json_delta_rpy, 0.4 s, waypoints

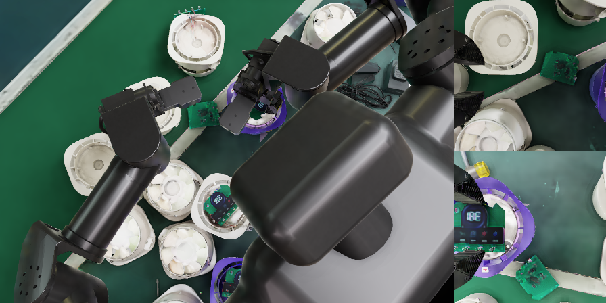R 244 -175 138, -1 -1 -100, 99 17 -1, 60. L 374 45 169, 1 0 -100, -90 43 -1, 35. Camera 107 85 1187, 10 -12 -99, -75 -66 0

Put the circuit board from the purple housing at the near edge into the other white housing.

{"right": {"position": {"x": 51.8, "y": 45.6, "z": 23.9}, "rotation": {"roll": 0.3, "pitch": -0.6, "yaw": 6.7}, "grip": 0.18}, "left": {"position": {"x": -82.1, "y": 86.1, "z": 2.7}, "rotation": {"roll": -0.1, "pitch": 0.6, "yaw": -2.2}, "grip": 0.39}}
